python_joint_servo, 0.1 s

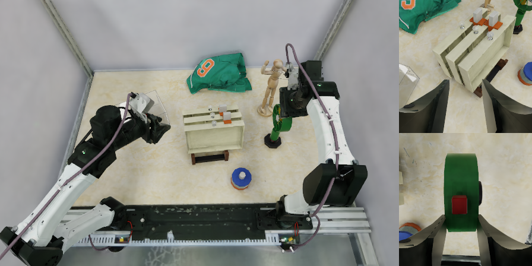R joints -4 84 86 -62 -3 -6, 331 -320 215, 49 3 -87, 6 -100 0, 36. L joints -30 50 55 -20 15 0, 250 112 301, 67 -69 -27, -70 -71 8, 39. Camera -165 -23 952, 50 2 -87, 0 -100 -3
right.servo_j([-0.062, 1.467, 1.495, -1.078, -0.057, -0.110])
right.gripper.move(0.036)
left.servo_j([-0.527, 0.873, 0.959, -0.357, 0.266, -0.002])
left.gripper.move(0.039)

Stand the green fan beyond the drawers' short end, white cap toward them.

right.servo_j([-0.056, 1.461, 1.517, -1.039, -0.087, -0.135])
right.gripper.move(0.000)
left.gripper.move(0.040)
